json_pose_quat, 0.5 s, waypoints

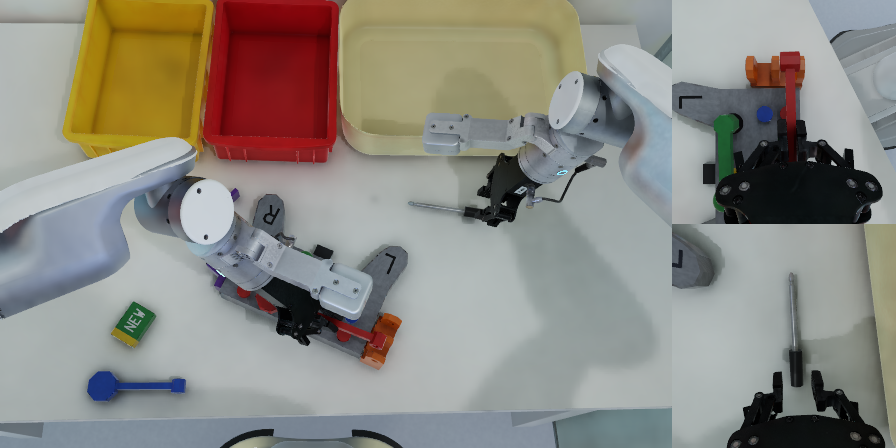R 517 -221 52, 4 21 -98, 99 -16 0, 27. L 343 -11 87, -22 -56 -80, -93 38 -1, 7. Camera 162 5 857, 37 -3 -93, 2 -100 3
{"right": {"position": [0.517, -0.221, 0.052], "rotation": [0.068, -0.758, -0.644, -0.082], "gripper": 0.027}, "left": {"position": [0.343, -0.011, 0.087], "rotation": [0.262, 0.528, -0.787, 0.182], "gripper": 0.007}}

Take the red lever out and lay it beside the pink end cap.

{"right": {"rotation": [0.067, -0.758, -0.643, -0.083]}, "left": {"position": [0.434, 0.158, 0.086], "rotation": [0.219, 0.679, -0.664, 0.222], "gripper": 0.000}}
